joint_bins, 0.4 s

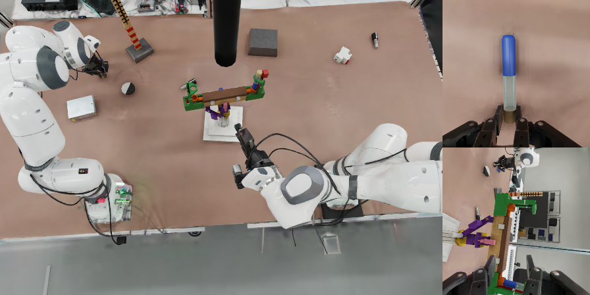R joints 53 -33 48 -151 -69 125 31, 115 -64 386, 90 36 -25, 21 14 97, 44. L joints 0 36 7 -111 -9 148 2, 610 604 16, 0 0 -100, 20 -98 0, 18. Camera -177 11 1164, 29 -1 -96, -6 -100 0

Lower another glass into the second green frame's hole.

128 128 128 128 128 128 128 134 126 128 129 128 129 129 126 1
